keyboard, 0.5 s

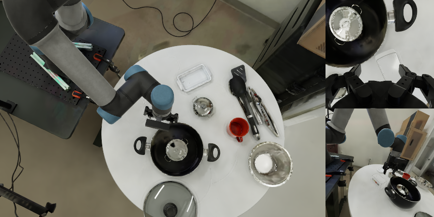R -12 1030 194, -4 100 -7, -97 -2 23, 85. Camera 1179, 0 97 23, 100 0 0

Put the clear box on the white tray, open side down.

> a26 f50 w44 i4 q17 l1
